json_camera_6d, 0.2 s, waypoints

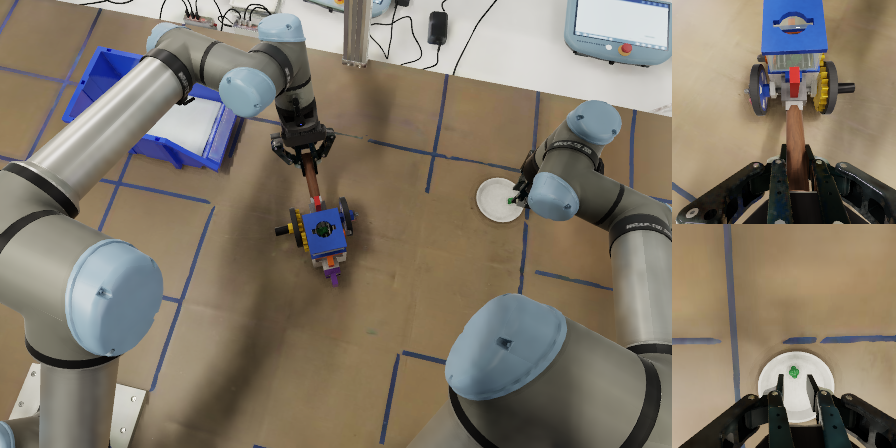R 413 -68 989, 0 31 95, -23 93 -30, 30. L -58 -120 956, 11 67 73, -98 21 -4, 23. Camera 972, 0 -31 -95
{"right": {"position": [0.413, -0.068, 0.989], "rotation": [0.974, 0.216, -0.067, -0.226, 0.926, -0.303], "gripper": 0.030}, "left": {"position": [-0.058, -0.120, 0.956], "rotation": [0.186, 0.710, -0.680, -0.976, 0.214, -0.044], "gripper": 0.023}}

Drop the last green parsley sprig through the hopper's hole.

{"right": {"position": [0.411, -0.062, 1.007], "rotation": [0.975, 0.214, -0.066, -0.224, 0.926, -0.303], "gripper": 0.030}, "left": {"position": [-0.058, -0.120, 0.956], "rotation": [0.186, 0.710, -0.679, -0.976, 0.215, -0.043], "gripper": 0.000}}
